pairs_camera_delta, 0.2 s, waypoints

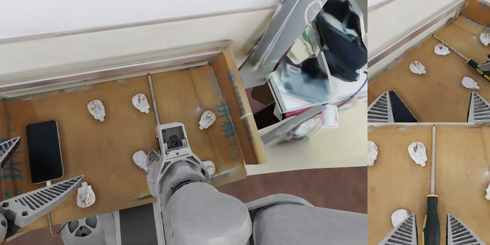R -46 72 514, -22 -12 97, 96 -20 20, 46. L -244 71 375, 18 -33 93, 86 52 2, 119. Camera 588, 15 -22 -96

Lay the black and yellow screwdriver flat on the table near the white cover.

R: position x=+2 y=+6 z=-2 rotation rx=-0.7 ry=+0.5 rz=+0.7 grip=+1 | L: position x=+0 y=+0 z=+0 rotation rx=+0.1 ry=+0.0 rz=+0.0
